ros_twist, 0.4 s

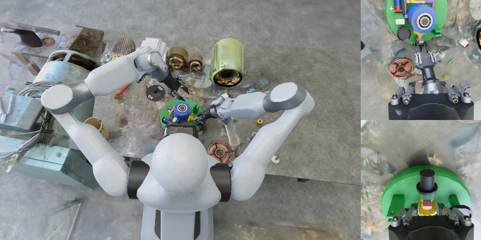R 462 -98 111, 24 43 -87, -87 49 0, 35. L 433 -22 387, -3 -56 -83, 89 -40 24, 42. Camera -170 2 1291, 46 0 -89, 2 -100 1

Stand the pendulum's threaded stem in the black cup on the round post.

right_twist: {linear: {x: -0.024, y: -0.043, z: 0.082}, angular: {x: 0.00, y: 0.00, z: 0.00}}
right_gripper: {position: 0.036}
left_twist: {linear: {x: 0.000, y: 0.000, z: 0.000}, angular: {x: 0.00, y: 0.00, z: 0.00}}
left_gripper: {position: 0.042}
